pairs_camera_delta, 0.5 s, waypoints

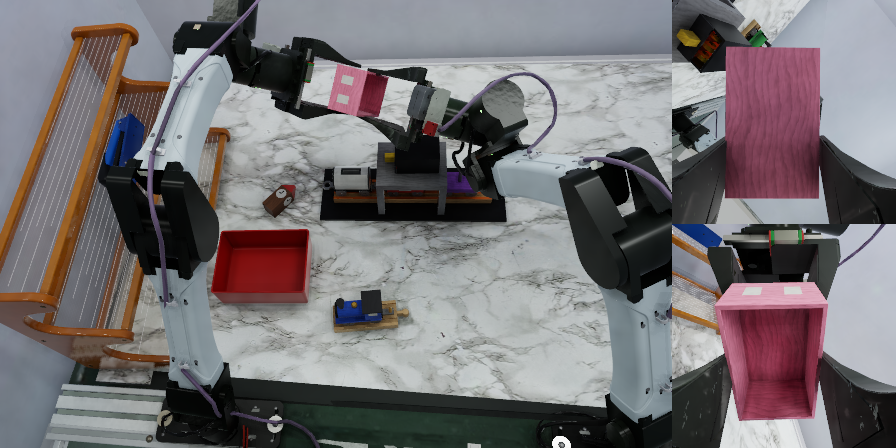R 50 -199 827, -97 -26 -1, 25 -92 -29, 66. L 15 -208 826, 87 7 49, 23 -94 -26, 66. Camera 865, -12 -50 -86

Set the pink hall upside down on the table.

R: position x=+2 y=-3 z=-2 rotation rx=+0.7 ry=+0.2 rz=+1.0 grip=-41 | L: grip=+19
